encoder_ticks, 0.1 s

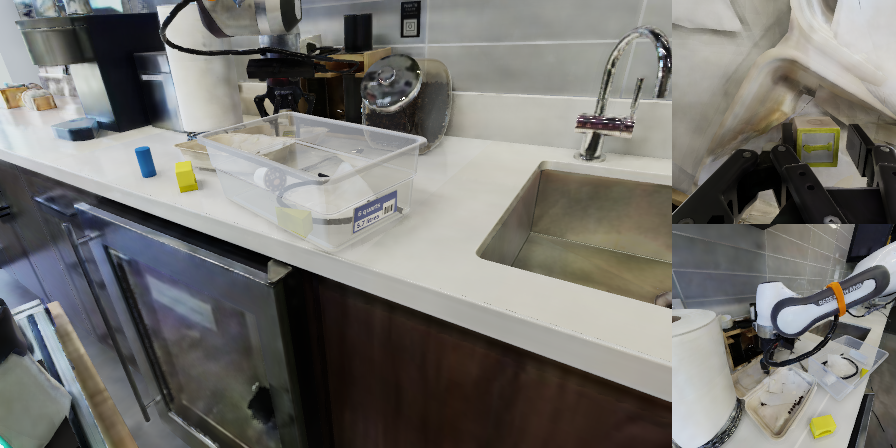R joints -12 46 47 -87 -34 120 -3, 644 300 36, 0 6 -100, -71 70 4, 44. Camera 79 -456 273, 60 65 -46, 71 -70 -6
1914,2574,2586,1059,1656,3410,2011,44

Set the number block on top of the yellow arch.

1917,2574,2584,1063,1652,3409,2015,45
